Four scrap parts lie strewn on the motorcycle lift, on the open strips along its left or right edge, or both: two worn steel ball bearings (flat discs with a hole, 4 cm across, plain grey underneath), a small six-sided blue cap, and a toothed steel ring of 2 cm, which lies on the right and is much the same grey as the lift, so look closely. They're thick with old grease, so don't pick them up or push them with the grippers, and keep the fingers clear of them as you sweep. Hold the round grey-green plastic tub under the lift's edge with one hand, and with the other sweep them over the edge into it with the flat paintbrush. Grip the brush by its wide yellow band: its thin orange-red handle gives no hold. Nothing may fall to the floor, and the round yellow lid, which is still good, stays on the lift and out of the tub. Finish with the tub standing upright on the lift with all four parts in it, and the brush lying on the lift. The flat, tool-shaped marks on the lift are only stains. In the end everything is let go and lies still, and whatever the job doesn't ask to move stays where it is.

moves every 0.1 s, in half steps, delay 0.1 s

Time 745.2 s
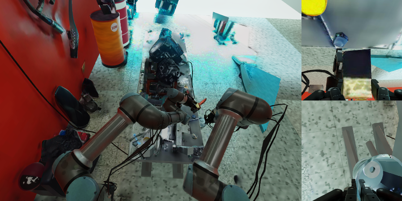C549 R637799441478597503405478522008 L609752449578562510493493600053

L474520468500518498490
L474520466500518500490
L472522464500518500490
L474520466500518500490
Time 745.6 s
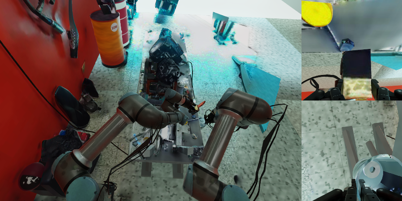C549 R637799441478597503405478522008 L607754446579562504500493600053

L477522471500514500490
L480522477500512500490
L485530484500508500490
L488538490
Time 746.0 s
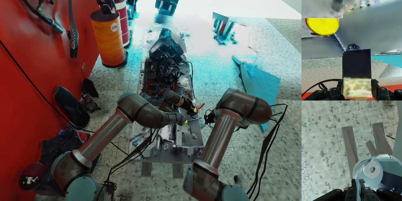C549 R637799441478597503405478522008 L605756442579562500506493600053

L491548493
L493550495
L508536499
L520526499
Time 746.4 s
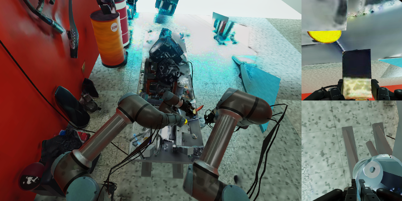C549 R637799441478597503405478522008 L604761441579562498508493599053

L532516499
L542512495
L546508494
L546508496
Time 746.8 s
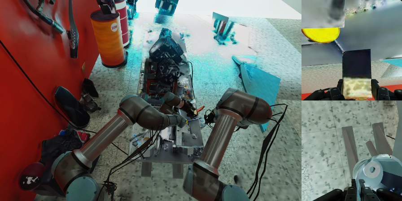C549 R637799441478597503405478522008 L608762441579561498508493599053

L538506496
L538506496
L540506495
L542508497
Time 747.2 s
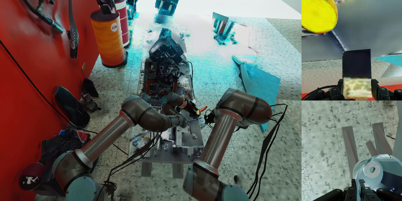C549 R637799441478597503405478522008 L613762441579561498508493599053

L546508496
L548508496
L548506496
L538506496
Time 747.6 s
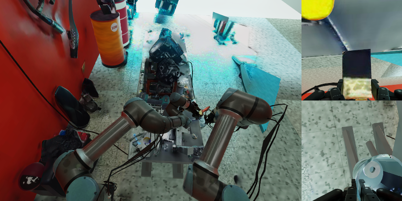C549 R637799441478597503405478522008 L618763441579561498508493599053

L497480470498518498490
L454452443497534496490
L417426418499546494490
L391404405499552492490
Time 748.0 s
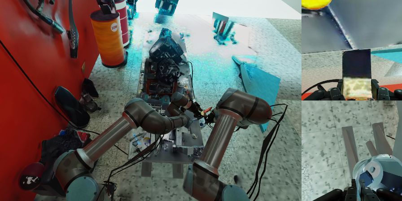C549 R637799441478597503405478522008 L618759437579561491516493598053

L410422422499542494490
L434446444499528494490
L460470468499516496490
L479486483500508498490
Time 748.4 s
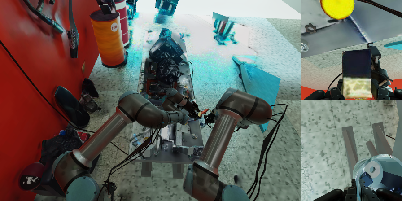C549 R637799441478597503405478522008 L608750428578559478532493595053

L488494492
L493498497
L494500499
L496502499
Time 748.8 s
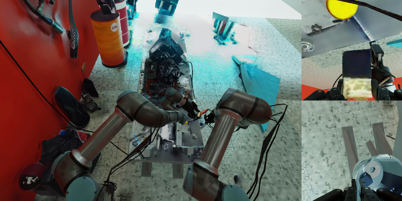C549 R637799441478597503405478522008 L607750427578558477533492594053

L496502501
L496502501
L496502501
L496502501
L496502501
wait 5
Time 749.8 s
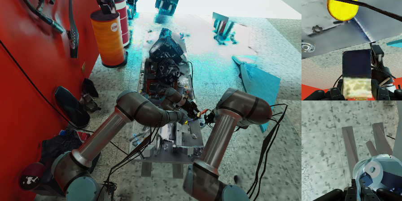C549 R637799441478597503405478522008 L607750427578559477533493594053

hold
R501502484
R506506438
R508510379
R505504323
R497498286
R485490279
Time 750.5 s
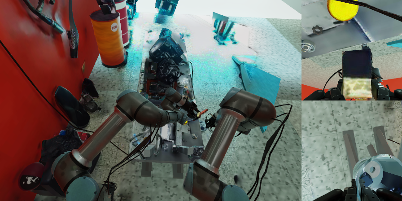C549 R638801428478597503405478522008 L607750427578559477533493594053

R481486313
R484486369
R489488421
R495490460
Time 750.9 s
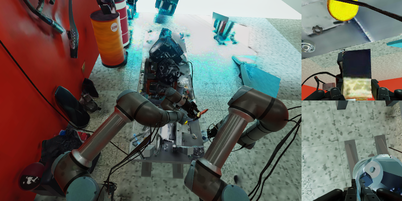C549 R636800405478597503405477522008 L607750427578559477533493594053

R499494482
R501496496
R503498504
R503498508
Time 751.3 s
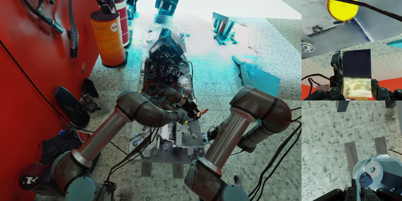C549 R635799401478597503405478522008 L607750427578559477533493594053

R503498508
R504498510
R504498510
R503498508
R503498508
R503500508
R503500508
R503500508
R503500508
R503500508
R501500506
R501500504
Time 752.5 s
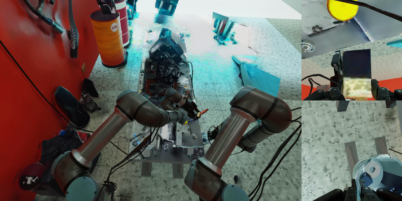C549 R636799402478597503405478522008 L607750427578559477533493594053

hold
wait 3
L490504491
L483508485
L474512478
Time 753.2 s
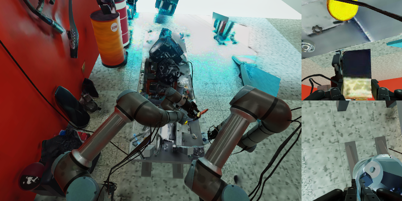C549 R636799402478597503405478522008 L606750427578558477533492594053

L469514473
L465514471
L463516470
L463516470
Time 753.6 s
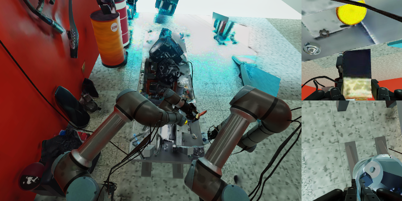C549 R636799402478597503405478522008 L604751424578559477533492594053

L465514473
L467514473
L465514473
L465514471
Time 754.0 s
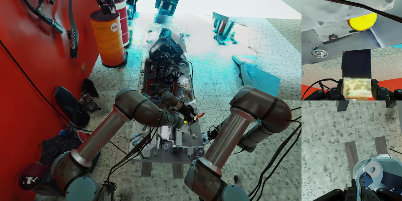C549 R636799402478597503405478522008 L599753420578559477533492594053

L463516472
L463516470
L461516470
L465514471
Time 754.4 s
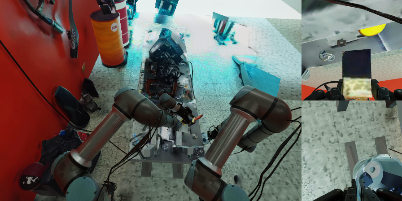C549 R636799402478597503405478522008 L595755416578559477533492594053

L470516477
L474518480
L482526487
L487534492
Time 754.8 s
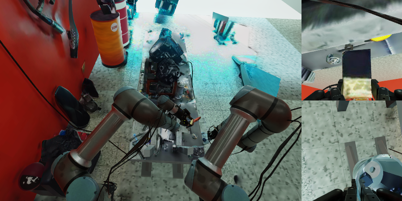C549 R636799402478597503405478522008 L592757413578558477533492594053

L491542495
L491548495
L505538495
L519526493
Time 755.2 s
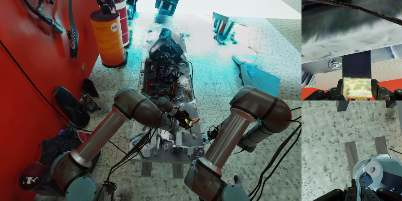C549 R636799402478597503405478522008 L591760413578558477533492594053

L531518489
L540512485
L544508485
L546506484
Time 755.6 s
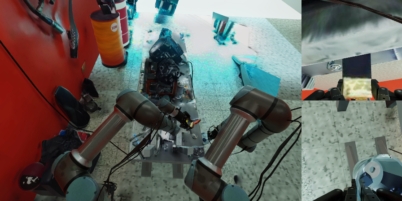C549 R636799402478597503405478522008 L595763412578558477533492594053

L546504484
L536504488
L536504488
L538504487
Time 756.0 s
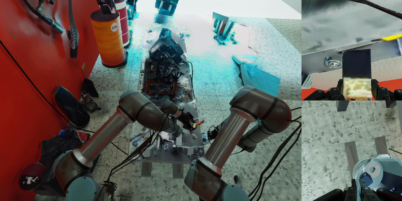C549 R636799402478597503405478522008 L600763410578558477533492594053

L540504485
L544506485
L546506484
L546506484
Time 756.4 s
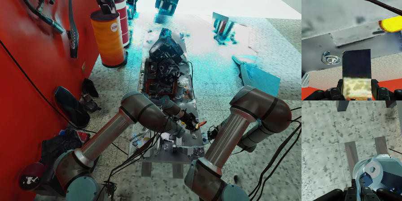C549 R636799402478597503405478522008 L605763408578558477533492594053

L546504484
L536504486
L536504486
L538504486
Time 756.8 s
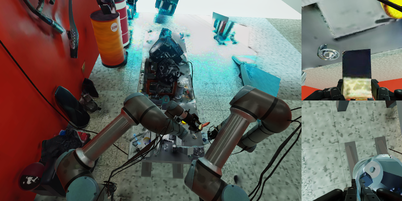C549 R636799402478597503405478522008 L610763407578558477533492594053

L540506485
L544506485
L546506484
L546506484
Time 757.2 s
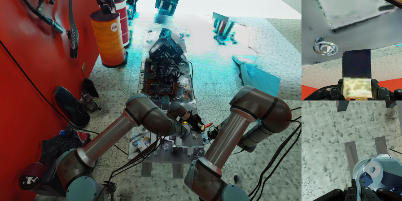C549 R636799402478597503405478522008 L615763405578558477533492594053

L546506484
L536506488
L486478486498516498490
L435450487495532497490
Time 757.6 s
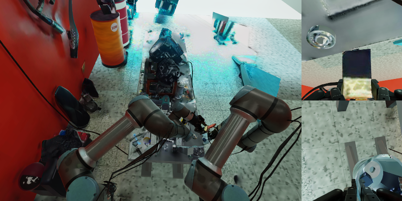C549 R636799402478597503405478522008 L620763404578558477534492594053

L388424484495548495490
L358404487495558493490
L383420489495548495490
L415442492497532494490
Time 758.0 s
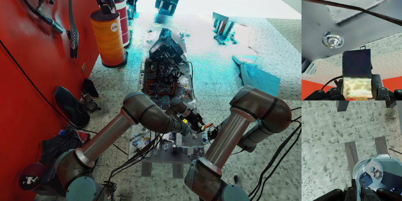C549 R636799402478597503405478522008 L608754401572557461552493585053

L449466496497518496490
L473484498498508498490
L486492498
L492498499
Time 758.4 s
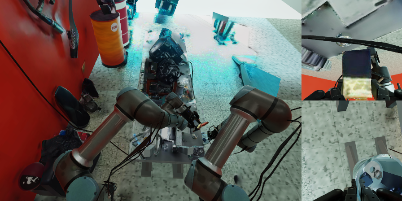C549 R636799402478597503405478522008 L602750401570555455558493581053

L494500501
L496500501
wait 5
R503502469
R502506400
R494502333
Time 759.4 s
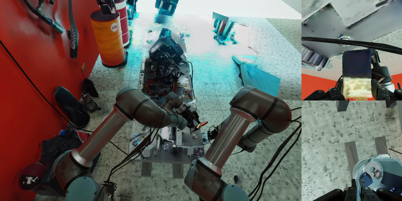C549 R636799401478597503405478522008 L601750401570555454558493581053

R490498317
R490496354
R490494402
R493496446
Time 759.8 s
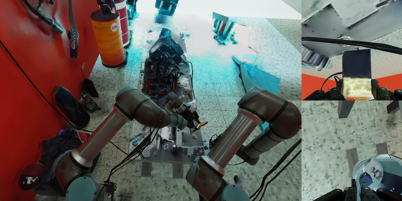C549 R635799380478597503405478522008 L601750401570555454558494581053

R496496474
R498498488
R499498494
hold
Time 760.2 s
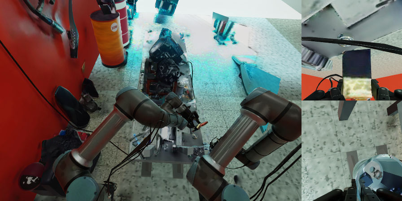C549 R634799377478597503405478522008 L601750401570555454558494581053

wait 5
L492510499500508498490
L485518496500516498490
L477528496499522496490
L475530496497522496490
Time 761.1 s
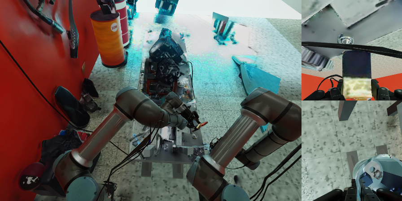C549 R634799377478597503405478522008 L600750401568555452561493579053

L473534494497522496490
L473536494497522496490
L475536496498520498490
L481540497498516498490
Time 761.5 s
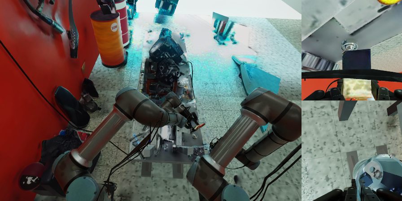C549 R634799377478597503405478522008 L597754400564553445568492573053

L486544498498512498490
L492548499498508498490
L494550499
L505540491
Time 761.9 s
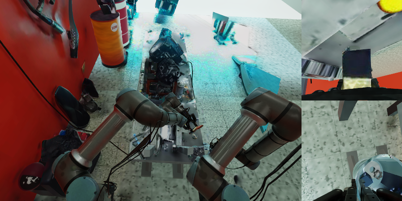C549 R635799377478597503405478522008 L596759400562553442572492569053

L513528484
L522516476
L529510469
L533506464
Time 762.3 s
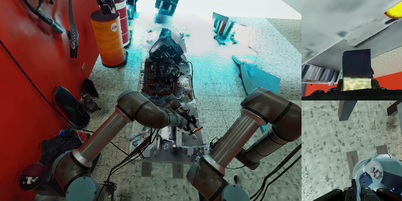C549 R635799377478597503405478522008 L598762398562552441572492569053

L534506462
L531506464
L531506464
L531506464
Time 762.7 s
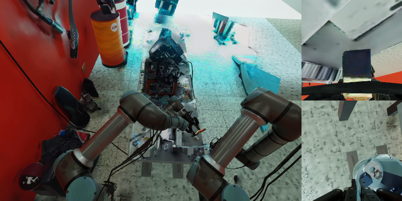C549 R635799377478597503405478522008 L601762395562552441572492569053

L531506464
L533506464
L532506462
L532506462
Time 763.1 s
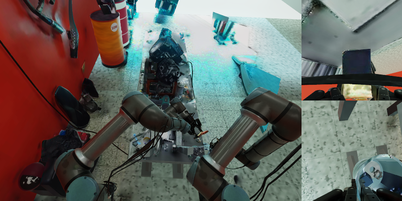C549 R635799377478597503405478522008 L606762390562552441572492569053

L529506467
L529506467
L531506464
L533506464
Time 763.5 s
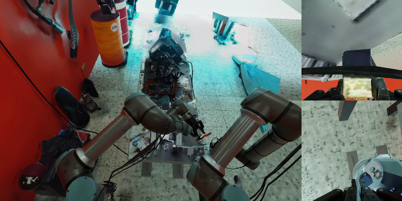C549 R635799377478597503405478522008 L609762387562552441572492569053

L532506462
L534506462
L535504464
L531504466
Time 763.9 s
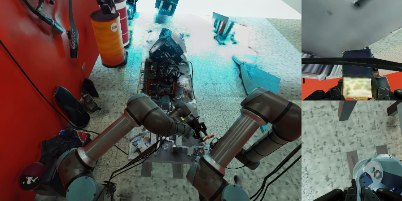C549 R635799377478597503405478522008 L614762382562552441572492569053

L484478488514504510490
L437452511527510518490
L393428528541516526490
L363408541548520531490
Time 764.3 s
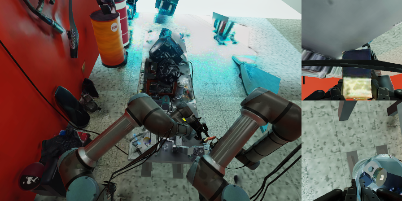C549 R634799377478597503405478522008 L612759381558559444574491567053

L384426536538516524490
L377422539541518526490
L371418540543518525490
L358410546547520529490
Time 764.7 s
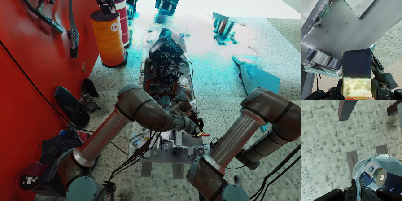C549 R634799377478597503405478522008 L597749386547574452580488559053

L346402550552520532490
L377422539541516526490
L373420541541516526490
L369418542543518527490
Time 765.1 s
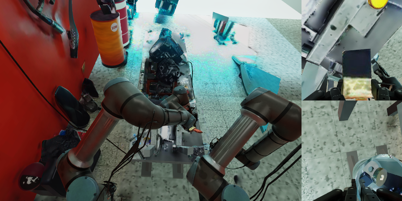C549 R634799377478597503405478522008 L583739391536586463585487551053

L396434534534514521490
L425454525523510514490
L454472514514506510490
L475488508507502505490
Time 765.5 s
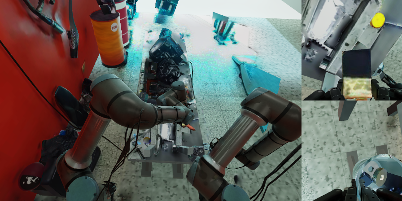C549 R634799377478597503405478522008 L570731395526593474589487544053

L487494504
L492498501
L496500501
hold
